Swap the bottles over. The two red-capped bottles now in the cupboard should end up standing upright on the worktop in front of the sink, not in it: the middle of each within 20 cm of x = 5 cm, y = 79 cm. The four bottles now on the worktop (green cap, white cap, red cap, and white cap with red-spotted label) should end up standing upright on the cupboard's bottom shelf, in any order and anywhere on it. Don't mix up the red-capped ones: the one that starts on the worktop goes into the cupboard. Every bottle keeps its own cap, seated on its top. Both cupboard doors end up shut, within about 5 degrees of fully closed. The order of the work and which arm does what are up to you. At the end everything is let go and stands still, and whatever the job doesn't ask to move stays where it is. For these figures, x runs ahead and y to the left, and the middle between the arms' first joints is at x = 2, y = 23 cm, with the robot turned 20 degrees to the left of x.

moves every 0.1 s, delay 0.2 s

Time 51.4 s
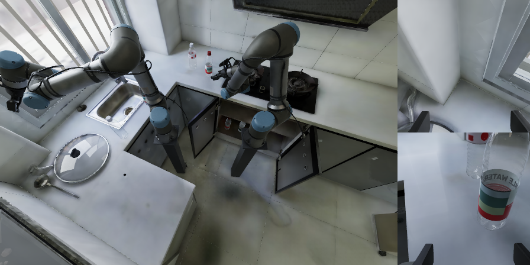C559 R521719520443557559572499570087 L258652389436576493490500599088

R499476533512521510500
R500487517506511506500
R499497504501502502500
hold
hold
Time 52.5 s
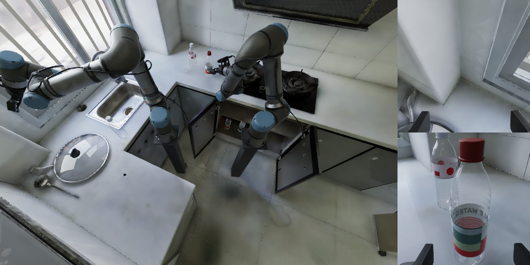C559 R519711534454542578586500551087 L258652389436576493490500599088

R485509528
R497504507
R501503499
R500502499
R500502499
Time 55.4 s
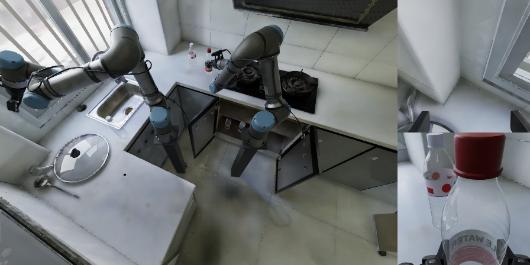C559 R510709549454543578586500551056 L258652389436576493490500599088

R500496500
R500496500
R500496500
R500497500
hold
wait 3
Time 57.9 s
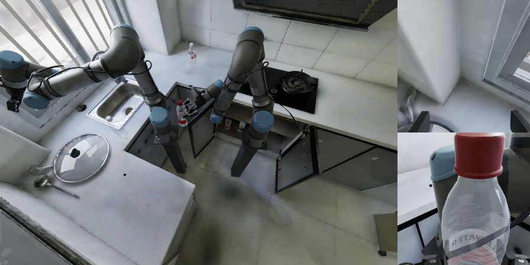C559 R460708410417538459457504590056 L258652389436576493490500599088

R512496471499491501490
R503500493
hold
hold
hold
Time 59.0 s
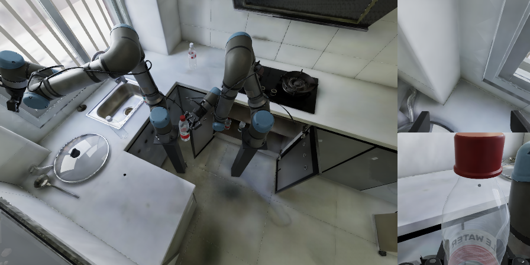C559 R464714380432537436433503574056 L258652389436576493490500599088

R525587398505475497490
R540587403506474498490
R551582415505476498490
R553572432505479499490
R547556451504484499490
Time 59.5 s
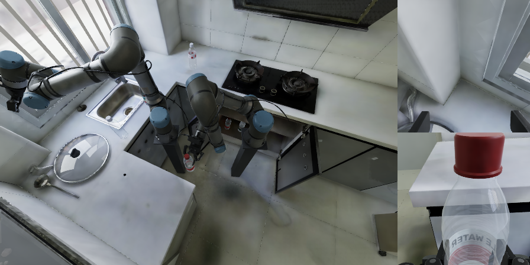C559 R473751336462544419410502543056 L258652389436576493490500599088

R532535472503490500490
R515516488501496499490
R504505498
R500501500
hold
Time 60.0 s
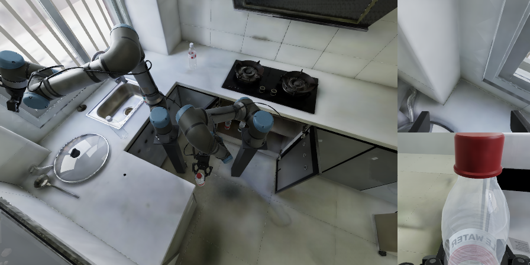C559 R489769319479549415403502525056 L258652389436576493490500599088

hold
R498504502
R491515504500502500490
R483532508500504500490
R475550513500506500490
R470565519500507500490
R469579526499508499490
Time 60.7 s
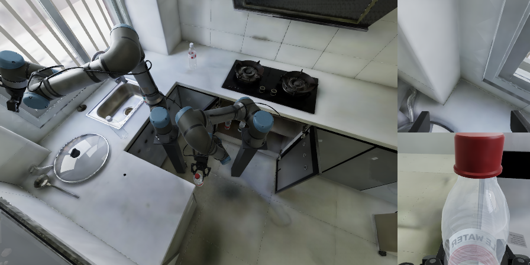C559 R484777320476548416404502528056 L258652389436576493490500599088

R472590533499510499490
R479598540499511499490
R488604546500511499490
R498606550499511499490
R510605552499511499490
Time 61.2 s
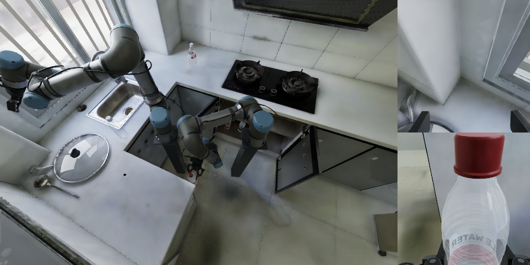C559 R472815334465547419409502541056 L258652389436576493490500599088

R520600551499512500490
R530594549500511499490
R537584544500511499490
R541573539499509499490
R542560531499508500490
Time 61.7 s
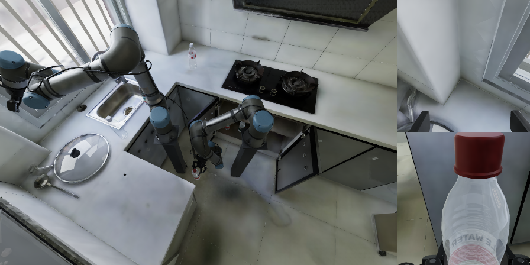C559 R478861356451547426418503557056 L258652389436576493490500599088

R538547524499507500490
R531534517500505500490
R519520511500503500490
R510509505
R504503501
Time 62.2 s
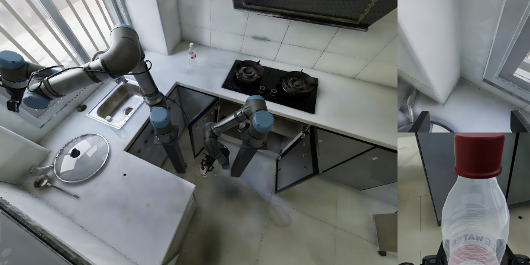C559 R494884368443546432425504565056 L258652389436576493490500599088

R502501500
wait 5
R500500503500501500490
R498500512500504500490
R496500525500509500490
R494501540500514500490
R495501552500519501490
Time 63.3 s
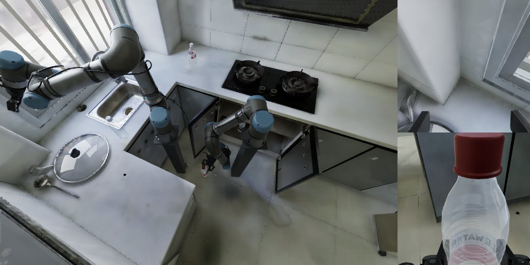C559 R495886372441546434427504568056 L258652389436576493490500599088

R497501565500522501490
R503501574500526502490
R509501584500529501490
R518501589501531502490
R528500594501533502490
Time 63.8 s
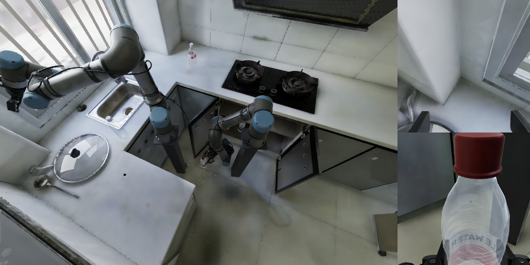C559 R494886399422545457453503588056 L258652389436576493490500599088

R539500595501534502490
R551500593501536502490
R562500589501536502490
R573499583501537502490
R581499575501536502490
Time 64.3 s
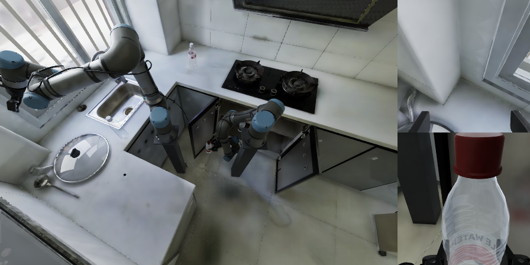C559 R511886441410543504505501600056 L258652389436576493490500599088

R587499564502536502490
R590499553502535502490
R590498541502533502490
R588498532502530502490
R583498522502527501490
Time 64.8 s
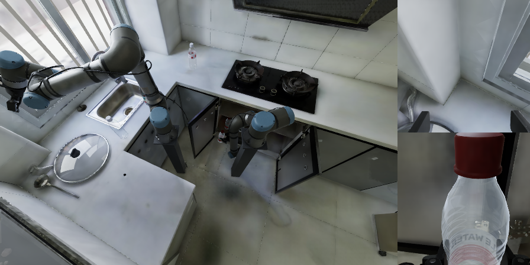C559 R549886472426539554559500581056 L258652389436576493490500599088

R576498514501525501490
R566498507501522501490
R554498502501517501490
R540499500501512501490
R524499500501507500490
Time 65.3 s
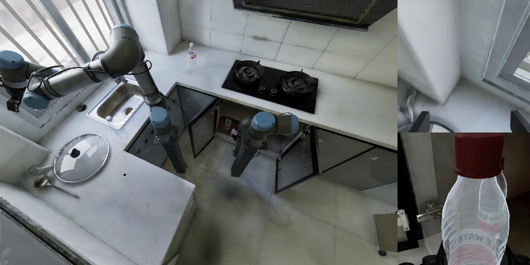C559 R584885480452536580586500551056 L258652389436576493490500599088

R510500501501504500490
R503500500
hold
hold
hold
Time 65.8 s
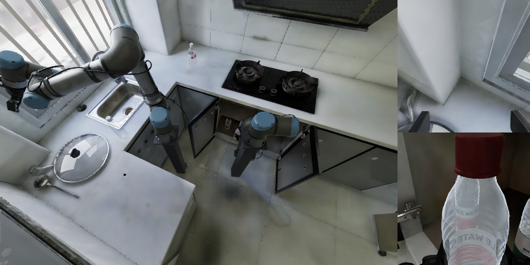C559 R592885480460535585590499543056 L258652389436576493490500599088

R504502504
R514508513498501499490
R529516524497502498490
R546521534496503497490
R560520539497504498490
R572516537497504498490
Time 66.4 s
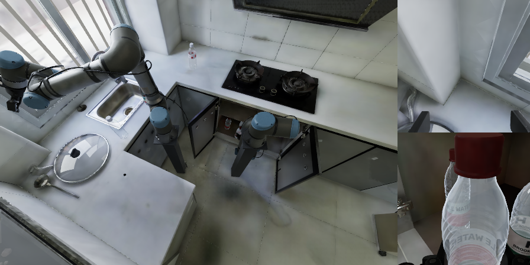C559 R599889485462538584591499542056 L258652389436576493490500599088

R576510532498504499490
R575505524498504500490
R563501516499504501490
R543499509
R520498504
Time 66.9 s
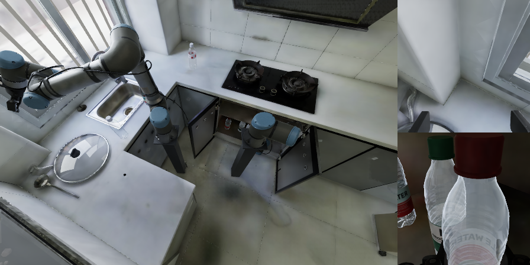C559 R630895499467543584593500536056 L258652389436576493490500599088

R505499502
R501499501
R501499501
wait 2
R501500501
R501501501
R501502501
R500503499
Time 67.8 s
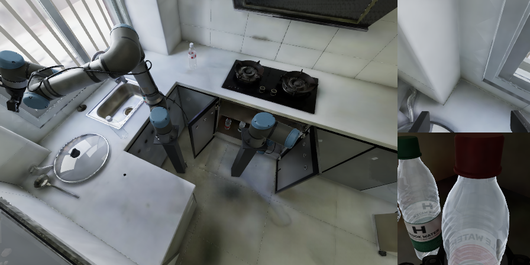C559 R638895501469542585594500535056 L258652389436576493490500599088

R500503499
R500503499
R500504500
R500504500
R500504500
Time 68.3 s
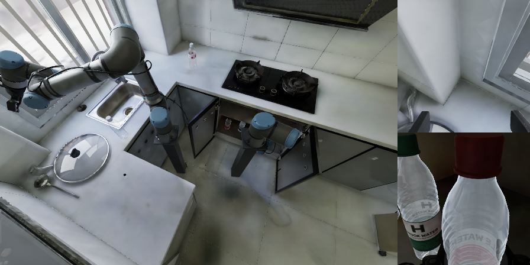C559 R638896501469542585594500535056 L258652389436576493490500599088

R500502499
R500501499500500500532
R500501499500500500532
R501500501500500500532
R500501500500500500525
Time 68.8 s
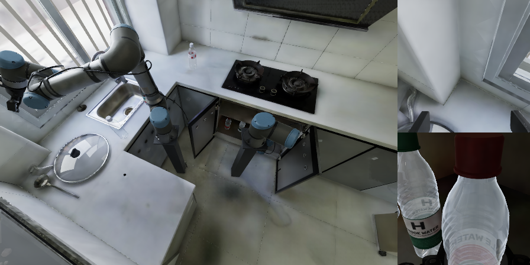C559 R638897501468542585594500535059 L258652389436576493490500599088

R500501499500500500512
hold
hold
hold
hold
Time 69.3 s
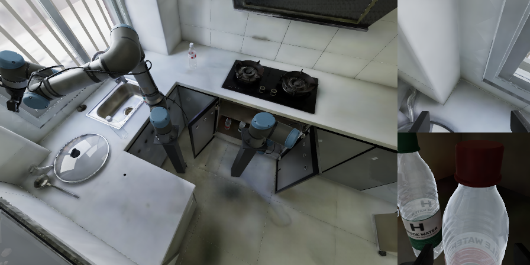C559 R638897501468542585594499535087 L258652389436576493490500599088

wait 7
R504505488497503502500
R511515458492511508500
R516525419486521515500
R513527392483529520500
R502522386482531522500
R493512402485528520500
R491504435491519514500
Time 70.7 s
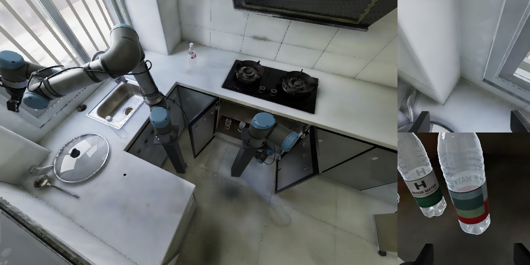C559 R642906470482553583597522506087 L258652389436576493490500599088

R495500471496509506500
R500499494
hold
R501499502
hold
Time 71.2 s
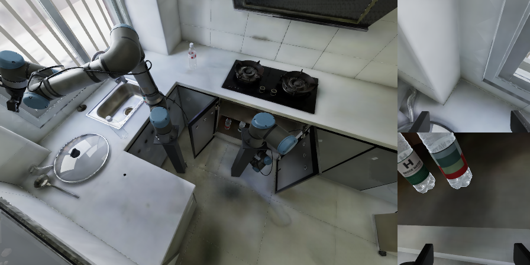C559 R639908448492560580591537482087 L258652389436576493490500599088

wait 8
R499501501
R498503505499499499500
R497506511497498498500
R494509516495497496500
R493511522495497495500
R490512528494496494500
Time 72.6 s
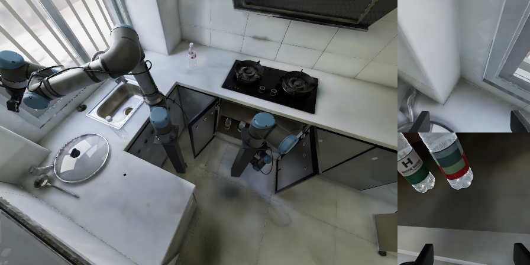C559 R639909451491562578592535483087 L258652389436576493490500599088

R487512532494496493500
R484510536495495491500
R482507541497496490500
R476505544498496489500
R470502545499497489500
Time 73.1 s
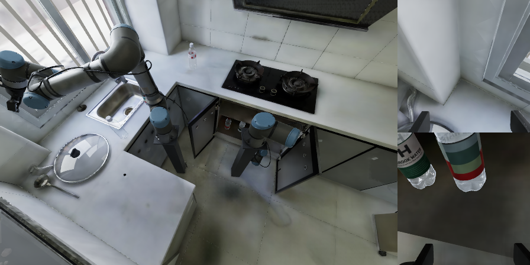C559 R634914465494569572597522486087 L258652389436576493490500599088

R465498547501496489500
R460493546504497490500
R455489545506497491500
R450485541508498492500
R447483537509497493500
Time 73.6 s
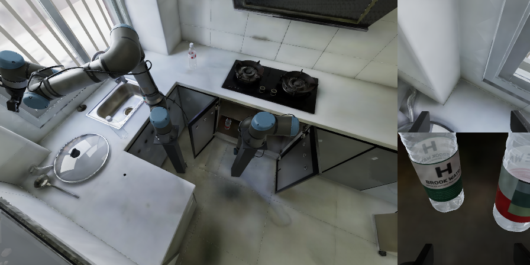C559 R619913487502568573600505492087 L258652389436576493490500599088

R444480532510497495500
R444479526510498497500
R444479520510498499500
R447479516510498500500
R452481511510498500500
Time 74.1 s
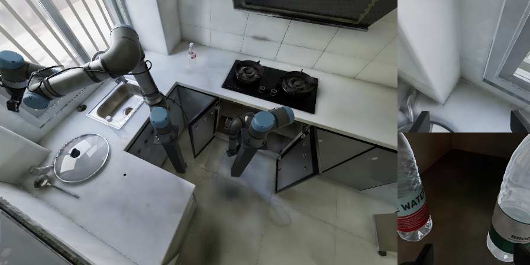C559 R594904503505556583600498496087 L258652389436576493490500599088

R458483506508499501500
R466486502507499501500
R475489500505499501500
R485494501503499501500
R495498500
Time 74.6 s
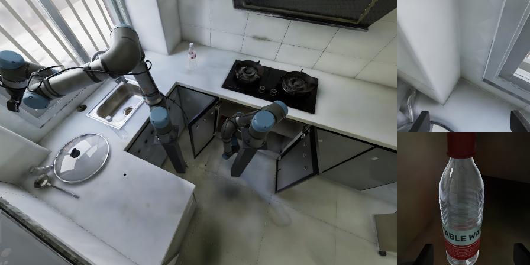C559 R574896508502544590600499498087 L258652389436576493490500599088

hold
hold
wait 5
R499504509
R498510532
R501511553
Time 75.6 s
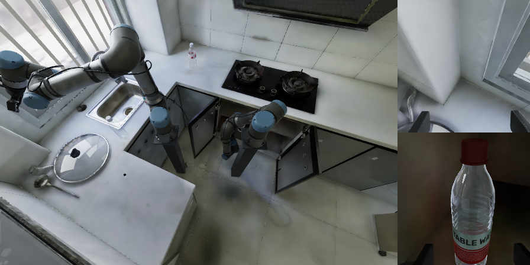C559 R571895508501542591600500499087 L258652389436576493490500599088

R505507550
R504503526
R502502506
R501501498
hold
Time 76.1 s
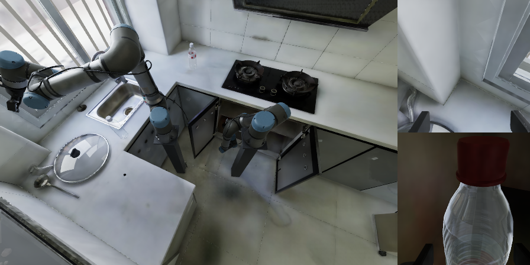C559 R571897525501542591600500499087 L258652389436576493490500599088

hold
hold
hold
R499500501500500500460
R499500501500500500460
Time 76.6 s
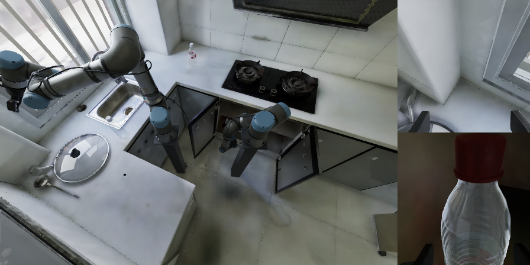C559 R572898524501543590600500499087 L258652389436576493490500599088

R499500501500500500460
R500500500500500500460
R499500500500500500460
R499500500500500500460
R499501500500500500460
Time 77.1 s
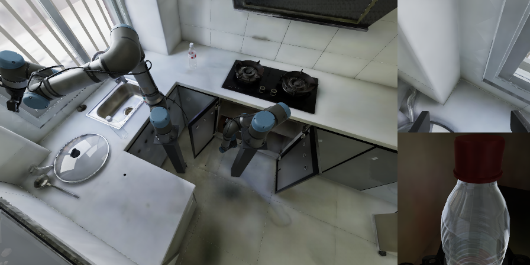C559 R572897525501542591600500499056 L258652389436576493490500599088

R499501500500500500460
R500501499
hold
hold
hold
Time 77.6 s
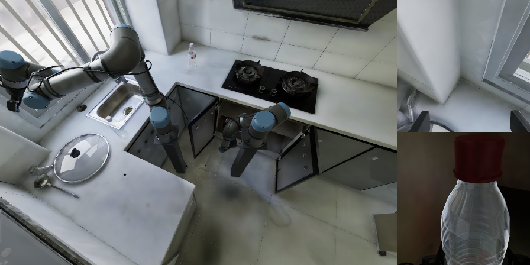C559 R571897525502542591600500498056 L258652389436576493490500599088

R500495498
R500489499
R499488501
R498492503
R499497502
R499498501
R499498502
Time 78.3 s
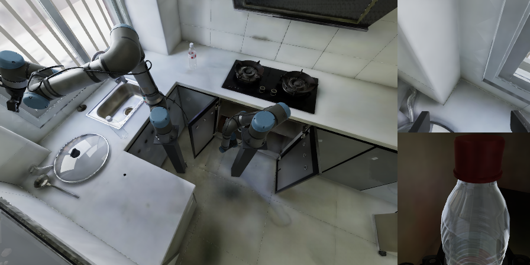C559 R572895524502543590600500498056 L258652389436576493490500599088

R499498502
R499498502
R499499502
hold
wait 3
R499500499500499500490
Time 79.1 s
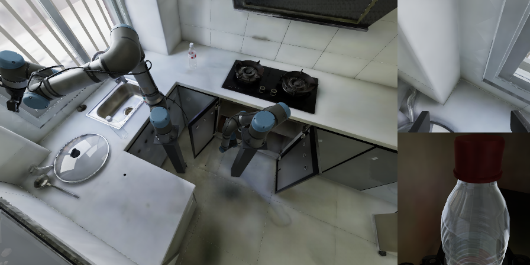C559 R571894524501542591600500499056 L258652389436576493490500599088

R496501495499495500490
R491502489499491501490
R486503482498486502490
R481501476498482503490
R479500468498479503490
R475496463500477503490
R473492457501475503490
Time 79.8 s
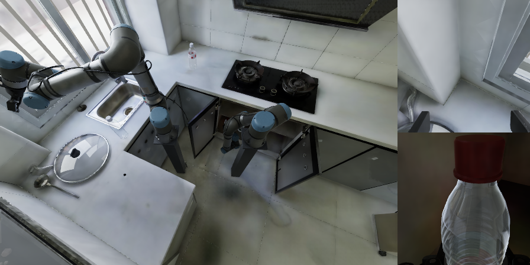C559 R565896517482545588598503519056 L258652389436576493490500599088

R474489450502473503490
R475485446503474504490
R476482446505475504490
R479482446505477504490
R483482450505479504490
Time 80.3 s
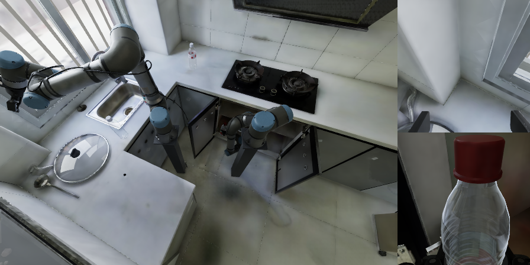C559 R553891495446540574582507556056 L258652389436576493490500599088

R487483456505483503490
R491486465504487502490
R495491478503492501490
R498496490501497501490
R500498499
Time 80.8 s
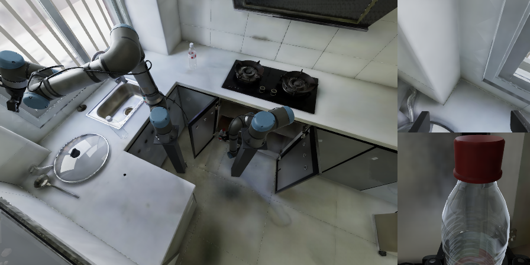C559 R546884475425533558563505578056 L258652389436576493490500599088

hold
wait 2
R497500499500499500490
R487500495500495499490
R473501488500490499490
R459501479499485498490
